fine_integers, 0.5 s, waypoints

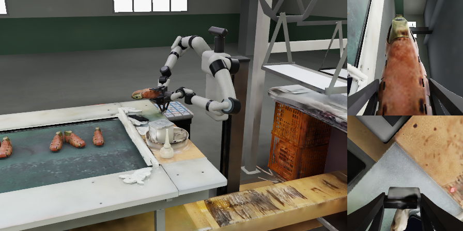R 273 -188 96, -1 15 -99, 73 68 9, 41. L 393 -59 248, 77 -64 0, 0 1 100, 60. Camera 913 1764 804, -32 -88 -34, -94 34 0
27304,-18788,9640,-12147,-28117,-1992,4140,39263,-5908,24809,14525,6924,6842,5991

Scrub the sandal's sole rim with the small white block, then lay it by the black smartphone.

29496,-18519,19828,-15830,-23192,-6928,0,39287,-5901,24818,14529,6924,6845,1910
